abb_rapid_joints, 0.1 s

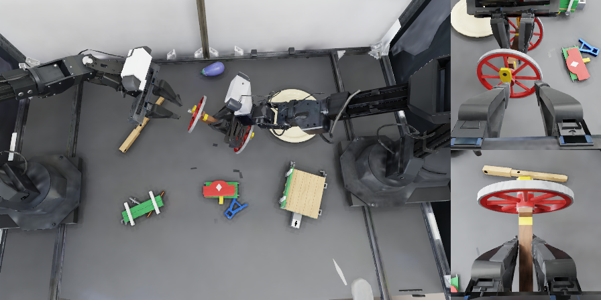R joints -18 6 39 -8 -12 14, 142 -12 121, 23 80 -56, 93 -34 -10, 14. L joints 39 -4 33 -67 46 97, 148 72 192, -21 -79 -58, -97 25 1, 29. Camera -162 -30 810, 31 -1 -95, -6 -100 -1
T_ROB_R: MoveAbsJ [-17.9,6.4,39.2,-7.9,-11.8,13.6], vmax, fine, tool0;
T_ROB_R: g_MoveTo 13.7;
T_ROB_L: MoveAbsJ [38.8,-4.0,33.2,-67.2,46.1,97.2], vmax, fine, tool0;
T_ROB_L: g_MoveTo 28.8;

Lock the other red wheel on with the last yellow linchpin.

T_ROB_R: MoveAbsJ [-18.9,6.4,36.0,-10.4,-4.2,21.1], vmax, fine, tool0;
T_ROB_R: g_MoveTo 0.0;
T_ROB_L: MoveAbsJ [38.0,-9.2,35.8,-58.9,47.7,86.8], vmax, fine, tool0;
T_ROB_L: g_MoveTo 29.6;
